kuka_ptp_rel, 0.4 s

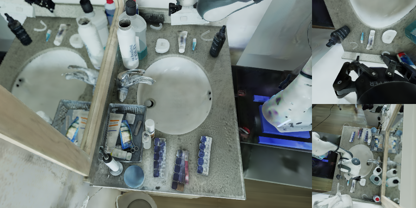R joints -14 0 -8 -126 -34 126 83, 470 -289 189, -10 -43 -90, 99 5 -13, 88. Camera 518 457 788, 5 -46 -89, -99 -12 0

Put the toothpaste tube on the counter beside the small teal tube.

PTP_REL {A1 0.00, A2 0.04, A3 0.00, A4 0.08, A5 -0.02, A6 -0.05, A7 -0.01}
GRIP(87.5)
